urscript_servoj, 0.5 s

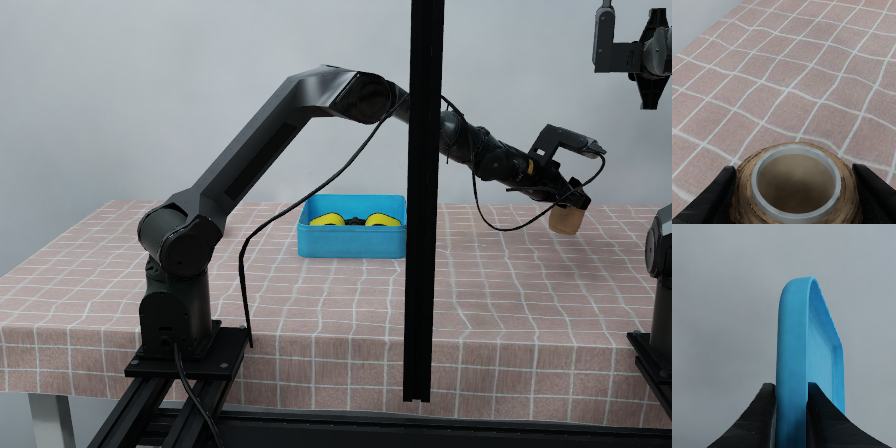R joints -11 69 -43 -8 -14 -82, 394 -352 308, 97 -15 -17, 17 -2 98, 10. L joints -54 140 -106 21 -5 -14, 373 -259 95, 50 -74 -45, -86 -50 -14, 44. Camera -735 57 419, 95 6 -32, 6 -100 -1
servoj([-0.1949, 1.2071, -0.7424, -0.1381, -0.2388, -1.4360]) # right
rq_move(229) # right
servoj([-0.9504, 2.4432, -1.8443, 0.3698, -0.0789, -0.2514]) # left
rq_move(141) # left

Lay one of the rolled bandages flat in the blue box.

rq_move(254) # right
servoj([-0.8156, 2.2873, -1.9194, 0.3662, 0.6107, 0.2249]) # left
rq_move(170) # left
